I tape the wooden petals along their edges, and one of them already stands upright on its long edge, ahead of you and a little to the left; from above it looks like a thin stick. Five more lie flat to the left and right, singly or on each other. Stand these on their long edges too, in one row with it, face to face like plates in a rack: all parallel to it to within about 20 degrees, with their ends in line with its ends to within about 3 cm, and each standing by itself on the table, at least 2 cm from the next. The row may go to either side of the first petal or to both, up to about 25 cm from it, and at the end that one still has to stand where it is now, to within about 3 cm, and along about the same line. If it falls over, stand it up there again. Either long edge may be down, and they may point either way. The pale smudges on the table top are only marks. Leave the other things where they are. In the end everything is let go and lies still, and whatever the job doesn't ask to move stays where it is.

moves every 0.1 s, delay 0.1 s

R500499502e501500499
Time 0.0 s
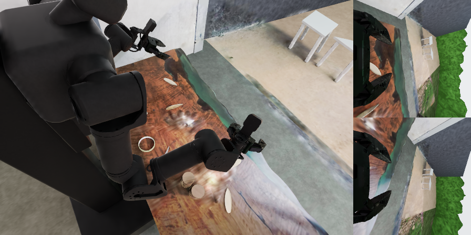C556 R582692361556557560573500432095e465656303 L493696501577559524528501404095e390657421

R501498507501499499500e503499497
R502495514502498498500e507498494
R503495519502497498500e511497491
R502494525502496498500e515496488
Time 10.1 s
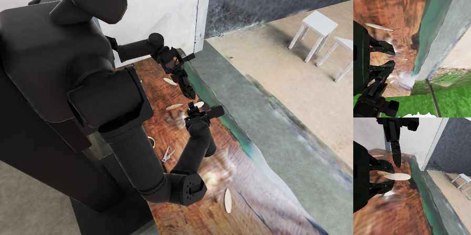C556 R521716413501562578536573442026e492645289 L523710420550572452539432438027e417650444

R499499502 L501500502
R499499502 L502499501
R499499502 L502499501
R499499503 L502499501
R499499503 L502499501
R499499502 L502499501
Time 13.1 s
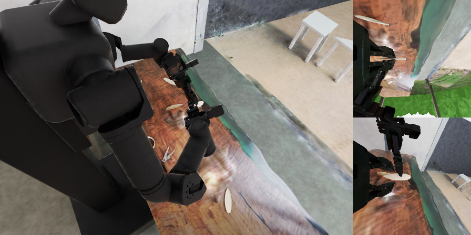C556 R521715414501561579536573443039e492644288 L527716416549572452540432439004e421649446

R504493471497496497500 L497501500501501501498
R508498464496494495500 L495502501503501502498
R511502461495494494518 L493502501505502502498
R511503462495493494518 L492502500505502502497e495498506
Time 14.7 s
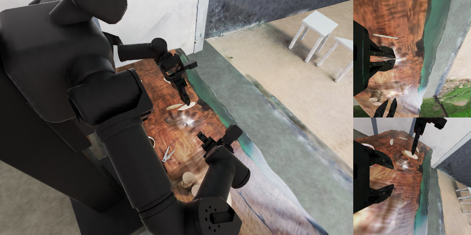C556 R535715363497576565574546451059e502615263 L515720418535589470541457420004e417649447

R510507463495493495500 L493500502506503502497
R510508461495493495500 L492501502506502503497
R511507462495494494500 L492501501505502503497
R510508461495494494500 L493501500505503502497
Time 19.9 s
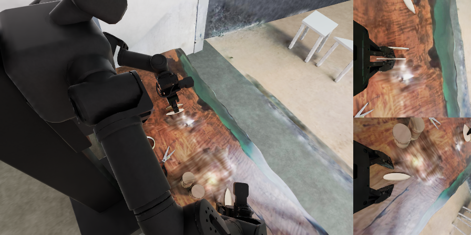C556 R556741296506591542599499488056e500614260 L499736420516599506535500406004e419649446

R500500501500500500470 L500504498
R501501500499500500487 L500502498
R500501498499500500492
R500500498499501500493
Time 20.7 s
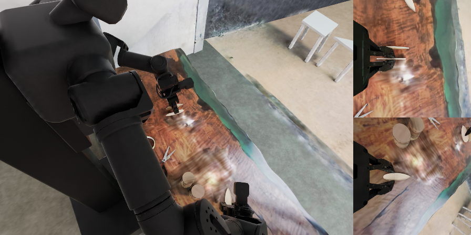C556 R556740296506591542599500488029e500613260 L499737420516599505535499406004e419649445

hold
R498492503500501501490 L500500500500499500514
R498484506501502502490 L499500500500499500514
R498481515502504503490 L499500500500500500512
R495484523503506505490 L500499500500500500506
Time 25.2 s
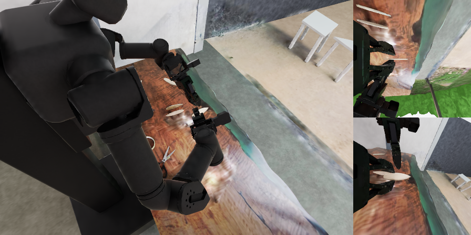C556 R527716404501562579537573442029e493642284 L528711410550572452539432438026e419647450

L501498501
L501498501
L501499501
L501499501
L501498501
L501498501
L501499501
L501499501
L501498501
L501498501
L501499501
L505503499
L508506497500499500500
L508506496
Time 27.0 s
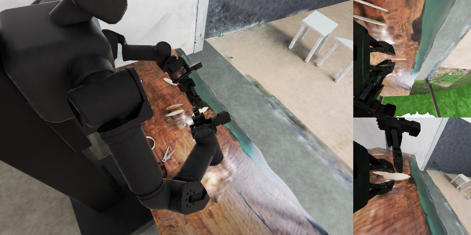C556 R527716404501562579537573442029e493642284 L532714408550572452541432439025e422647448

L504504496500500500495
L503503498
L503500500500500500480
L502499502500500499480
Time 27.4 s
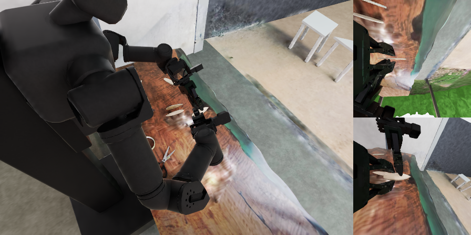C556 R527716404501562579537573442029e493642284 L533716406550572452541432440017e424647447

L501498501501500499487
Le499497505
Le500497505
hold
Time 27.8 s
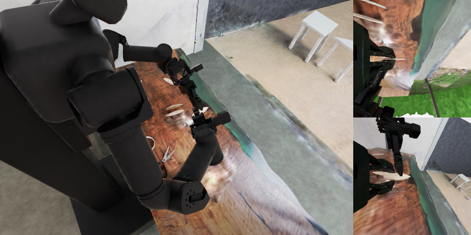C556 R527716404501562579538573442029e493642284 L533716407551572453541432439004e423647448

hold
hold
R500500500500500500515
R500500500500500500515
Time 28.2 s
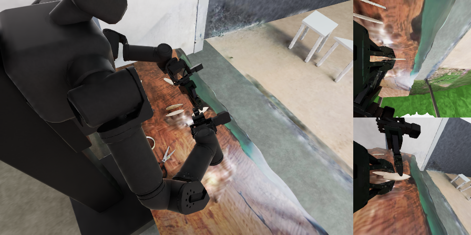C556 R527716404501562579537573443030e493642284 L533716407551572453540432439004e423647448

R500496495500500500512
R500492489500500500505
R502490483 L492503501504501503497
R502490480 L484505501509503505497
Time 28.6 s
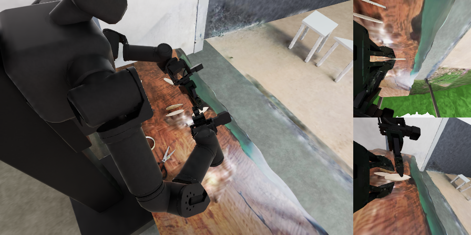C556 R527713402501561579537573443043e492641281 L533716407550573454541433438004e423647448

R502490479 L476505499513505506497
R503491479 L471506498515505508497
R504491479 L471505497515505508497
R505491478 L471504497515506508497
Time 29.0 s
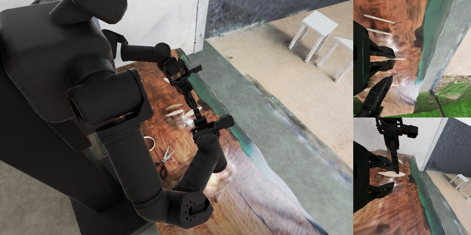C556 R528709394501561579537573443043e493636274 L523718408540586467542451424004e421647448

R506492478 L471504498515506508497
R506493478 L471505498515505507497
R506493478 L471508497515505508497
R506493478 L472510496515506508497
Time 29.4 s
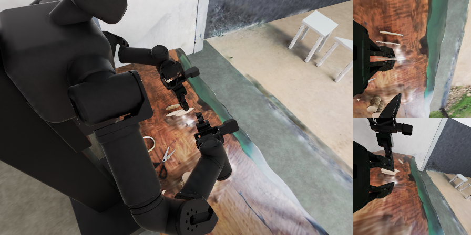C556 R530705386501561579537573443043e493630268 L511720409527595486541476412004e420649446

R506492478 L479516496515506507497
R505492479 L485521497514505507497
R503496486 L491515497508503505497e511498498
R501499494 L498513499502501502497e507496504
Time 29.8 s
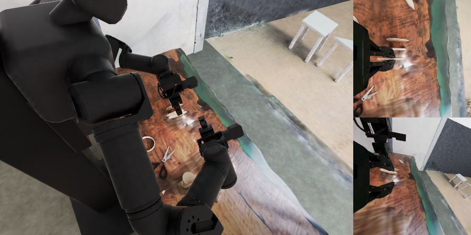C556 R532702379501561579537573443043e494624263 L503726408518598504535498406004e422650442

L500515503
L498516503
L499512501
L499510500
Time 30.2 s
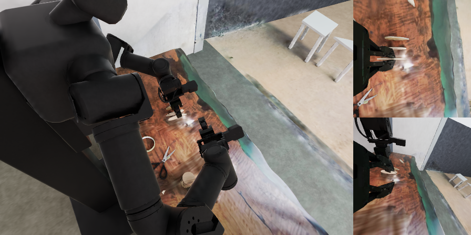C556 R532702378501562579537573443043e494623263 L503731408517598505535499406004e424649443

L500508500
L500508500e503497504
L500507500e504497505
L499507502
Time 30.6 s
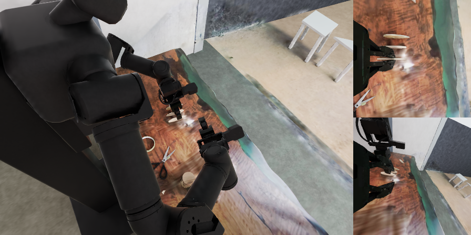C556 R532702378501562579538573443043e494623262 L503734408517598505535499406004e424649443

L499508502
L500505501
L500502501
hold
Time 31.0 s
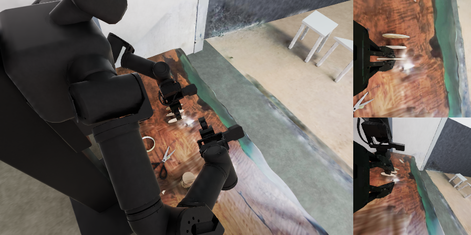C556 R532702378501562579538573443043e494623262 L503737408516598505535499406004e425649443

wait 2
L500501500501500500514
L500501500501500500514
L500500500500500500512
L500500501500499500506
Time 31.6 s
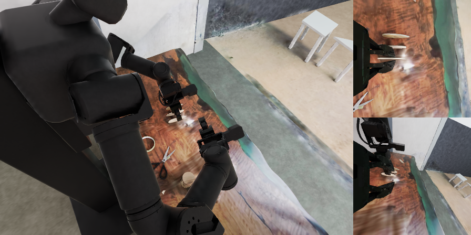C556 R532702378501562579538573443043e494623262 L503737408517598506534500406013e425649443

hold
hold
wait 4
L499490500
L500480500
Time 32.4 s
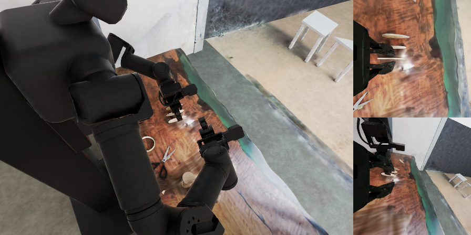C556 R532702378501562579538573443043e494623262 L503736408516598506535500406017e424648444

L492477503499507498500
L482479506499512497500
L473486512500514496540
L469491510500515496540
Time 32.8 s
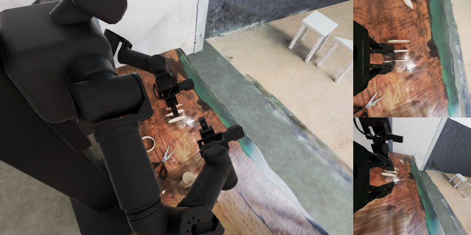C556 R532702378501562579538573443043e494623262 L498728410520598503525498403021e419646450

L465495511500515497534
L466496510499515496517
L466498512500515496507
L465499511500515497500
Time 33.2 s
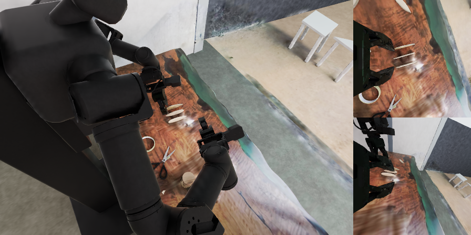C556 R532702378501562579538573443043e494623262 L485725415526596498504497400059e407641461

L465499510500515498500
L464499511500515497500
L464500511499515497500
L463502510499515498500
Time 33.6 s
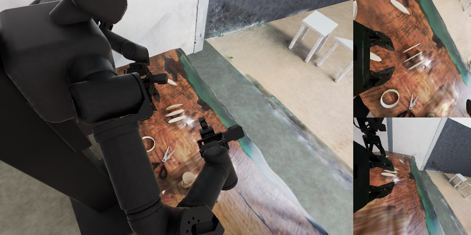C556 R532702378501562579538573443043e494623262 L472725420530595491482497402060e395632470

L464502510500515497500
L463502509500515497500
L462504509499514498500
L463505509499514498500
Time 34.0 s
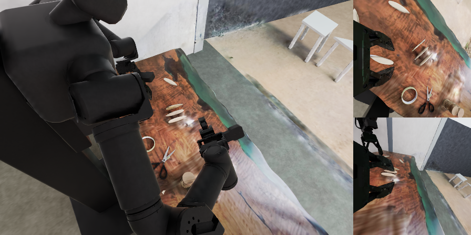C556 R532702378501562579538573443043e494623262 L459726425533593484460498408060e384620476

L475504505500508499500
L478505504500507500500
L481504505499509498500
L476506507500508499500
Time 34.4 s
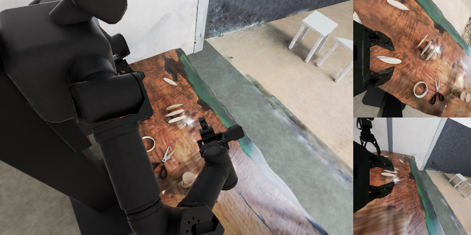C556 R532702378501562579538573443043e494623262 L450727428534592479447499415060e377612478

L483505504500505500500
L487506502499504501500
L490507503500504500500
L490508504500504500500
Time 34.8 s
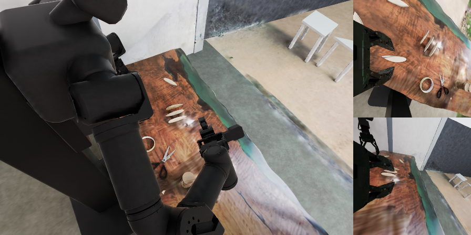C556 R532702378501562579538573443043e494623262 L445729430533591475441500420060e374608478

L491507502500504500500
L491507503500503500500
L491506502500503500500
L491506503500503500500
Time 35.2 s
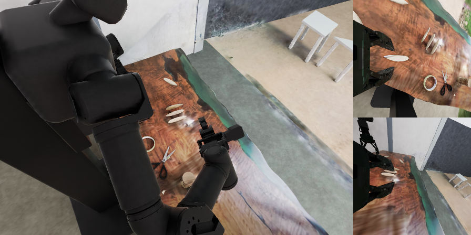C556 R532702378501562579538573443043e494623262 L442731430533591474436501423060e373608478

L493505502
L495504501
L497502500
L498501500
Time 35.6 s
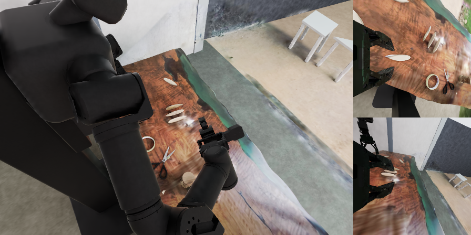C556 R532702378501562579538573443043e494623262 L441732431532591473435501424060e373608478

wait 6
L503507501
L505512503
L506512503
L504508502
L503506501500501500500
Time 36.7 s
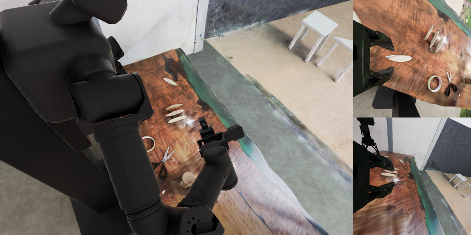C556 R532702378501562579538573443043e494623262 L441737432532591473435500424060e374610477

L502506500
L503507501
L502506500
L501506500
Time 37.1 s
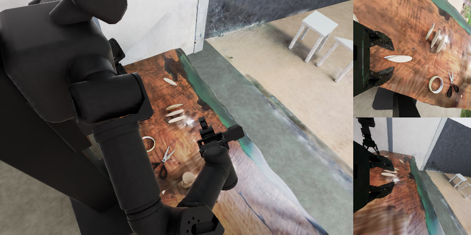C556 R532702378501562579538573443043e494623262 L442739432531591473434500425060e375612477

L501506500
L501504500500500500460
L500501499499500500460
L500500499499500500466
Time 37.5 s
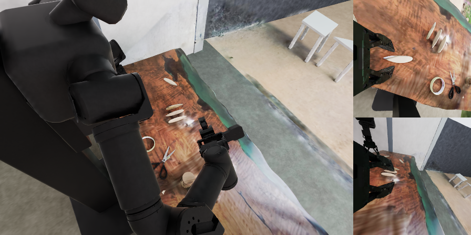C556 R532702378501562579538573443043e494623262 L442741432532591472434500425044e376614476

L500500500500500500483
L500500500500500500493
L499506501500500500493
L499505501500500500493
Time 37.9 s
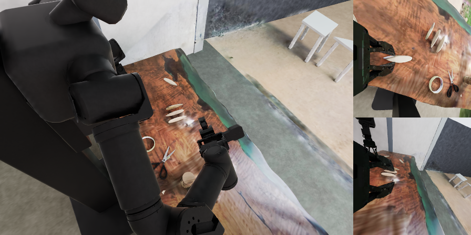C556 R532702378501562579538573443043e494623262 L442740432532590471434500425025e375613477

L498503501
L498503501
L498503501
R499501507499500501483 L501494501499497501490
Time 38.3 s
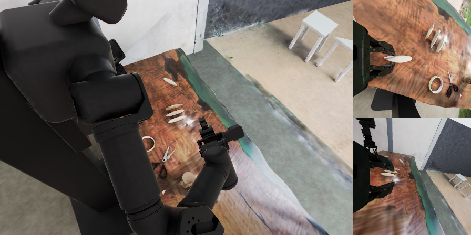C556 R532702378501562579538573443043e494623263 L442740432532590471434500425025e375613477

R497501513499499501483 L503485500497494501490
R495500521499498502487 L518479500493490500490
R495500524498498502495 L530480500490486500504
R496498527499497501500 L538483501490485499500
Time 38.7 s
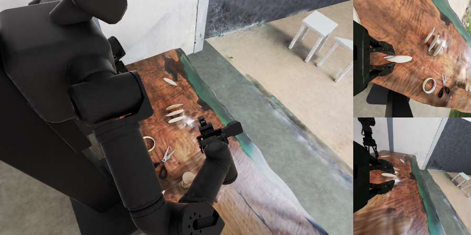C556 R530703382498564577537572441027e495627266 L445735431533589467443491418025e375611477

R496498527499497502500 L538487501490485499490
R496498526499498502500 L538488501490485499490
R496497527499498501500 L538489502490485499504
R495498527499497502500 L538490501490485499500
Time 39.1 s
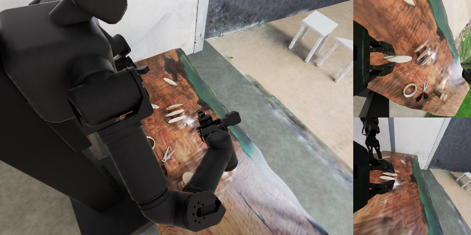C556 R529703392494566575537571440027e498632274 L459730430541583462463477410025e378613477

R495497527499497502500 L538491501490485500490
R496497526498498501500 L538491501490485500490
R494498527499497502500 L538491502490485499504
R494498527499497502500 L538491501490485499500
